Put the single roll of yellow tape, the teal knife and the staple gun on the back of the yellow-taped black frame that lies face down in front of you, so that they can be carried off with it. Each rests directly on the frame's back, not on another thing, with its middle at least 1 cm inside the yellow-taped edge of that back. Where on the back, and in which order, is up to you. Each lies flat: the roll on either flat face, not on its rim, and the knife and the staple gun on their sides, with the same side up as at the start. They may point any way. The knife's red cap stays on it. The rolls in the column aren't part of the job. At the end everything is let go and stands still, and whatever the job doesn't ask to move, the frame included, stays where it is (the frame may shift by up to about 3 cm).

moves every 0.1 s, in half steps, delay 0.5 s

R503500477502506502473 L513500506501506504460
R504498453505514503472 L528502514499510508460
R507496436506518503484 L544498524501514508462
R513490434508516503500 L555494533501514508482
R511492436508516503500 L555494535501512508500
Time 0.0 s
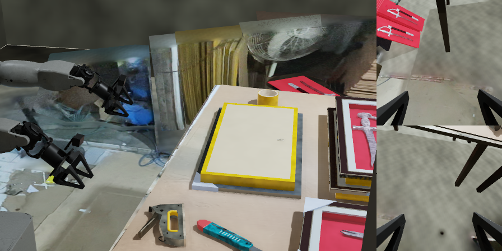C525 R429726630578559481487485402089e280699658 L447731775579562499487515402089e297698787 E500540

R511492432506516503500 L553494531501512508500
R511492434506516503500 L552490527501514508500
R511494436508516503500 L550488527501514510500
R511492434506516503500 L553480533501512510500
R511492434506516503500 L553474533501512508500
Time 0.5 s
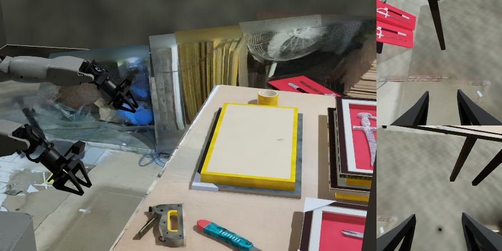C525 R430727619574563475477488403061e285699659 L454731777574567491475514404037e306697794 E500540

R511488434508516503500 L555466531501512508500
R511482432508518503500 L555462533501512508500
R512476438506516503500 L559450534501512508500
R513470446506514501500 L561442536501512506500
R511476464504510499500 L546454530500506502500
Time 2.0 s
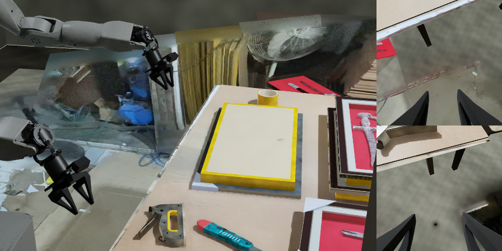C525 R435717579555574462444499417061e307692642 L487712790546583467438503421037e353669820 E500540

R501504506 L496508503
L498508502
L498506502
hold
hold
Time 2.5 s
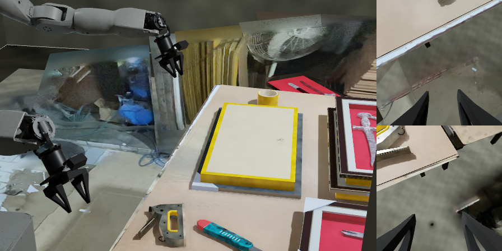C525 R435708568549576457435498424061e309687627 L494703793540584464432502427037e364658821 E500540

hold
B505501500
B510501500
B515501500
B518501500
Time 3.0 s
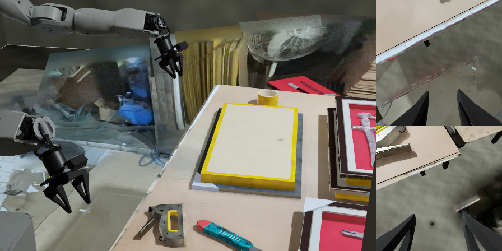C525 R435709569549576458436498423061e309687628 L493704794540585465432501427037e365658821 E500540

B519502500
B519502500
B520502500
B520502500
B520502500
B520502500
B520502500
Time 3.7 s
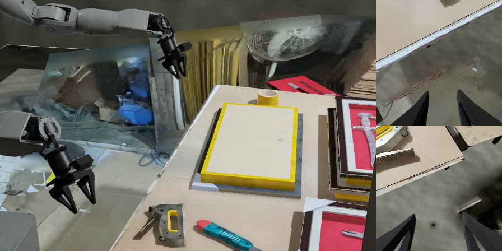C525 R439709568549576458436498423061e313687627 L498704793539585465432501427037e368658821 E500540

B520502500
B520502500
B520502500
B520502500
B520503500
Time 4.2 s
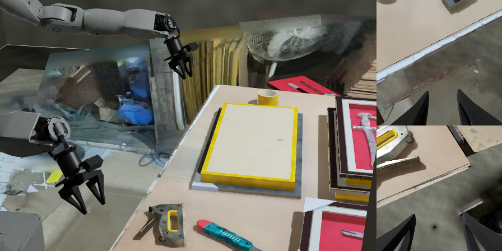C525 R445709568549576458436498423061e319687627 L504704793539585465432501427037e374658820 E500540

B520503500
B519503500
B519502500
B519502500
B520502500
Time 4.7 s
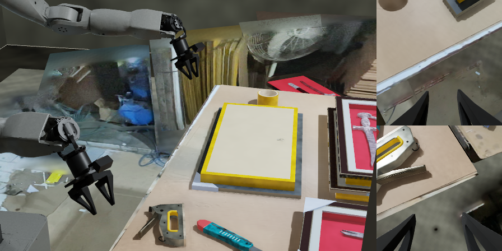C525 R452709567549576458436498423061e325687626 L510704792539585465432501427037e380658820 E500540

B520502500
B520502500
B520502500
B520502500
B520502500
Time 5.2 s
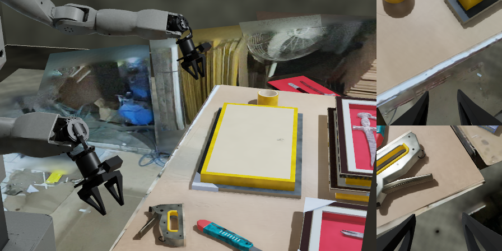C525 R458709567549576458436498423061e331687626 L516704792539585465432501427037e386658819 E500540

B520502500
B520502500
B520503500
B520503500
B520503500
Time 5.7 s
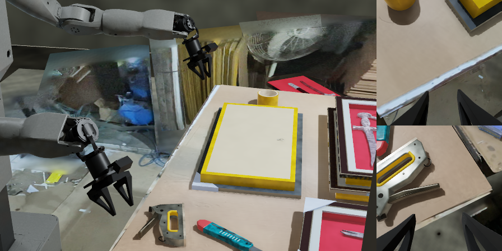C525 R464709566549576458436498423061e337687625 L522704791539585465432501427037e392658819 E500540

B520502500
B520502500
B519502500
B519502500
B519502500
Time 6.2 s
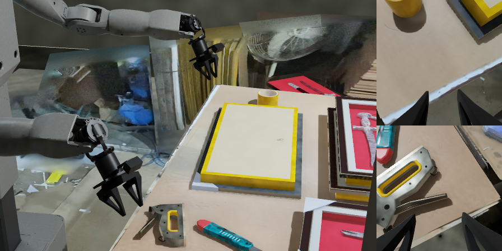C525 R470709566549576458436498423061e343687625 L528704791539585465432501427037e399658818 E500540

B520502500
B520502500
B520502500
B520502500
B520502500
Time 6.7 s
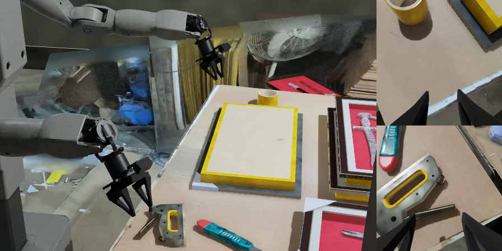C525 R476709565549576458436498423061e349687624 L534704790539585465432501427037e405658818 E500540

B520503500
B520503500
B520503500
B520502500
B520502500
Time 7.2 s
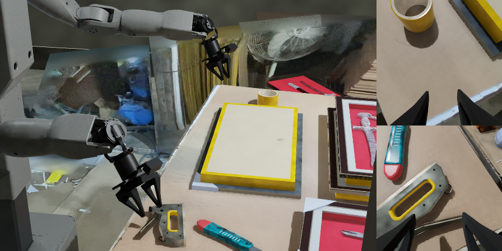C525 R482709565549576458436498423061e355687624 L540704790539585465432501427037e411658817 E500540

B520502500
B520502500
B519502500
B519502500
B519502500
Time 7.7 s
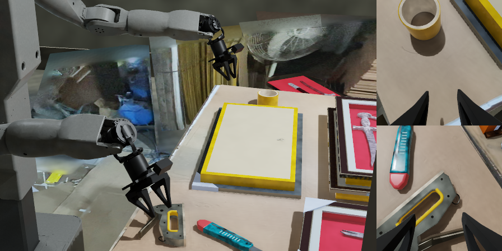C525 R488709564549576458436498423061e362687623 L547704789539585465432501427037e417658817 E500540

B520502500
B520502500
B520502500
B520503500
B520503500
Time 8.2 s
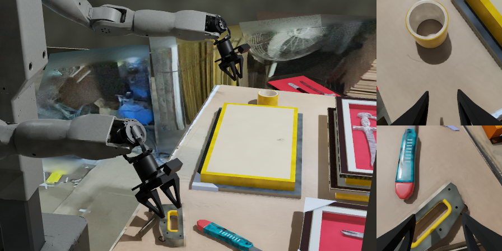C525 R494709564549576458436498423061e368687623 L553704789539585465432501427037e423658816 E500540

B520503500
B520502500
B520502500
B520502500
B520502500
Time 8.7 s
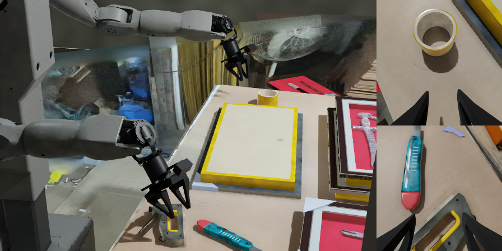C525 R501709563549576458436498423061e374687622 L559704788539585465432501427037e429658816 E500540

B520502500
B520502500
B520502500
B519502500
B519502500
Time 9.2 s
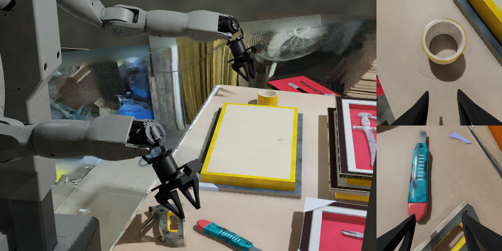C525 R507709563549576458436498423061e380687622 L565704788539585465432501427037e435658815 E500540

B519502500
B520503500
B520503500
B520503500
B520502500
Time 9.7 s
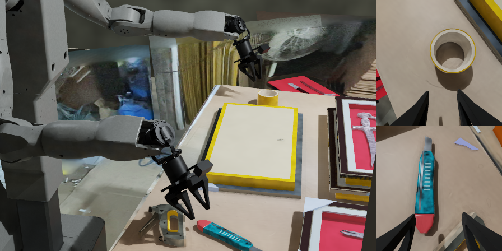C525 R514709562549576458436498423061e387687621 L572704787539585465432501427037e442658815 E500540

B520502500
B520502500
B520502500
B515502500
B510502500
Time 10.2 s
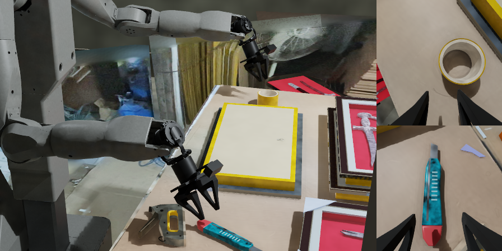C525 R519709562549576458436498423061e392687621 L577704787539585465432501427037e448658814 E500540

B505501500
hold
hold
hold
R511514490505500503500 L507506481
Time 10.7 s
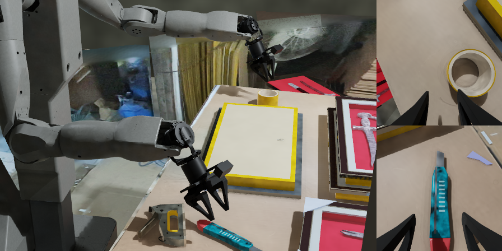C525 R525709561549576458436498423061e398687620 L583704786539585465432501427037e453658814 E500540

R519526479507500507500 L517510461
R526536470507500509500 L518526451
R528532466505500507500e527466450 L519536447498500498500
R516534472e514470452 L512542468
R503532475500502502500 L505548489
R495526480 L500538498
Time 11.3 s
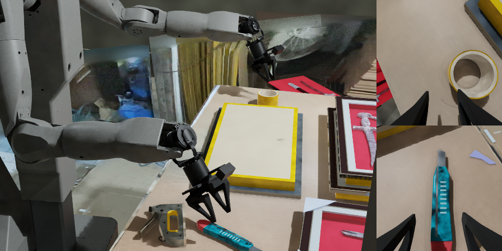C525 R526712561547578459436499423061e400686619 L584706786539585465432500426037e454659813 E500540

R499528496 L501530504
R502516502500500500460e493490479 L500516500502500500463
R500506500500500500460e493490479 L502506498502500500463
R495500493498500502460 L500504498502500500477
R492500485496502503469 L500504500500500500490
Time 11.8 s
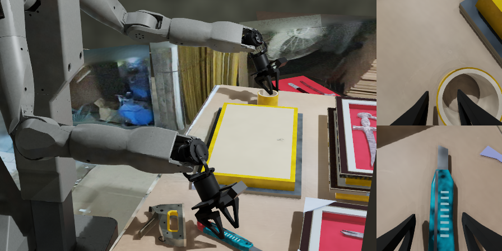C525 R530720556544582463436499423061e405681612 L586715778539584463432500427037e457661805 E500540

R497502496500500500469 L500504498500500500490
R498500498500500500469 L500502498500500500490
R498482498 L500484498
R498464498 L500462498
R502436500 L500436502
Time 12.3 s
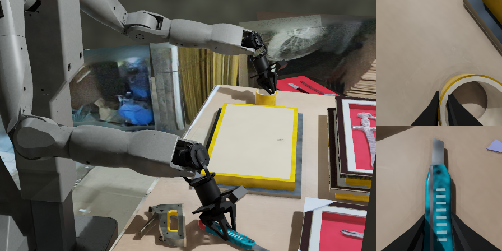C525 R531723557544582464437500423032e404680610 L587717779540584464432500427010e457661804 E500540

R506420503e500484474 L503418506
R508418503e500480468 L504422512
R507424493 L505426507
R502454486 L505452503
R504482497 L502478502
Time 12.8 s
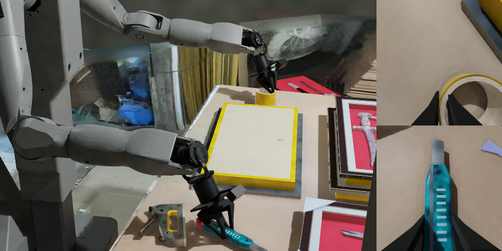C525 R529720556542583463436498423032e403680609 L586714778539585464432500427010e457661805 E500540

R502496502 L500492502
R502496502 L500496502
R503496504 L500498502
R503496504 L500498502
hold
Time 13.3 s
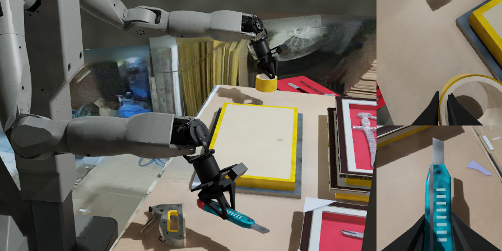C525 R530706555543582463436499423032e404677605 L586701778539585465432501427010e457658810 E500540

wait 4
R505500525500494500490 L498498482500504500490
R511500551500488500490 L495498466500508500490
R515500569500484500490 L495496450500512500490
R515502569500484500490e487490478 L496496444500514500490
R513500567500484500490e488486473 L498496438500514498490
R513492555498486498490 L498494438500512498490
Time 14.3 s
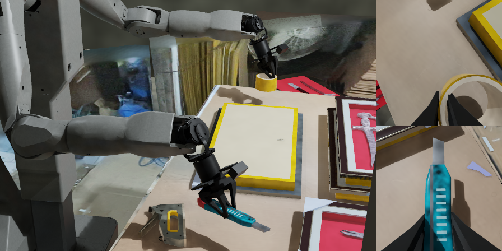C525 R530705556543582463436499423032e404677605 L586701778539585464432500427010e457658810 E500540

R515490550496488499490 L494498440500512498490
R519492562498486498490e501484480 L494498440500514500490
R520494570500484498490e504478473 L496498440500514500490
R519492566500484498490 L498494440498512498490
R519484548498488498490 L498494440498512498490
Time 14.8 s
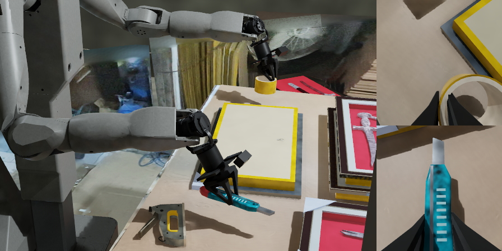C525 R534708576547583471449500414032e402676603 L585701769535585461426500433010e459657808 E500540

R520486558498486498490e515480480 L494500444500514500490
R521490568500484498490e517474476 L494500440500514500490
R519492568500484498490 L496494440500512500490
R521484550497488496490 L496496442500512500490
R522486560497486496490e524478487 L496498442500512500490
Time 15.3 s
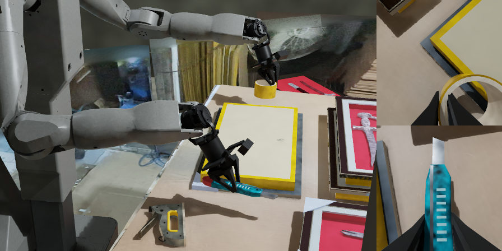C525 R537708592551583477460499408032e402674600 L583700756532585457419501441010e461658804 E500540

R522492570500486498490e528472482 L496502442500512498490
R522490570500484498490 L496502442500514498490
R525486553499490496490 L495510446500510500490
R526490557499492496490 L495512450
R518512560e531486504 L497518462
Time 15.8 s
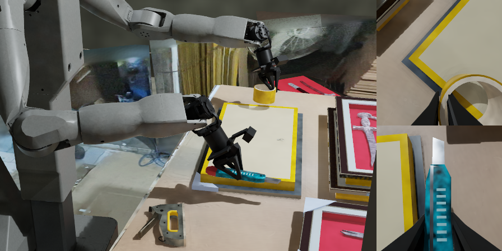C525 R541707608554583483473498404032e406671598 L582700744526585455413500450010e463657799 E500540

R514528557e528484500 L498526474
R511526523 L498528488
R514512486497506496490 L499526494
R508508487498504498521 L499516496500502500520
R503506494498502500521e505490491 L499508494500502500520
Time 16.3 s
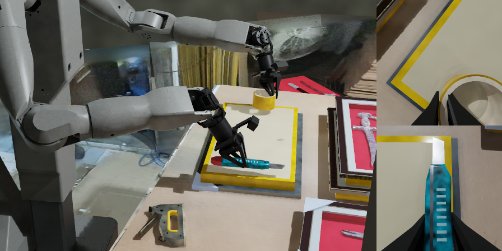C525 R545707624556582489483499401032e411669598 L580702732523585453410500457010e465657793 E500540

R503504492498502500519e505488489 L499504494500500500517
L499504494
R501500494 L499504494
R499502496 L499504494
R498504498 L499502496
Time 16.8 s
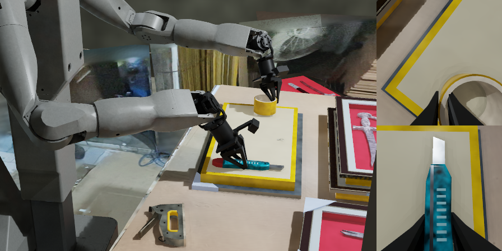C525 R547712630556582490484499401040e414668599 L581705731523585453410501457019e465658791 E500540

R500490498 L500478498
R500480498 L500454500
R500472500 L495432507
R502466502e511472474 L491424519
R500470500e512466470 L493432523
